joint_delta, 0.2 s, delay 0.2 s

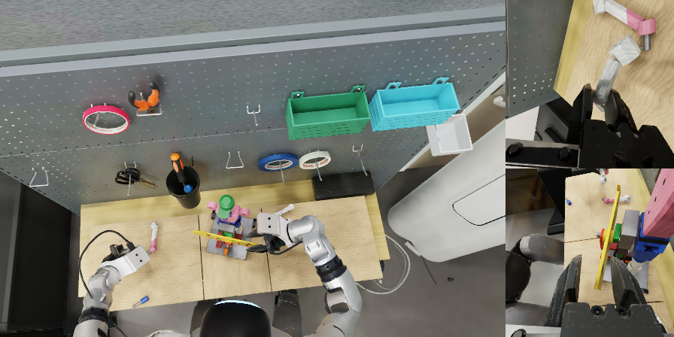R joints -46 -31 25 1 17 39 77, 256 4 248, -17 83 -54, 98 8 -18, 31. L joints 11 70 -9 16 7 -4 -17, 230 377 113, 63 9 -77, -71 -33 -62, 16. Camera 75 -10 1257, 36 2 -93, 8 -100 1

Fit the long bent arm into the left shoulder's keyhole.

R619519391499726588463499 L662493647384213295394484
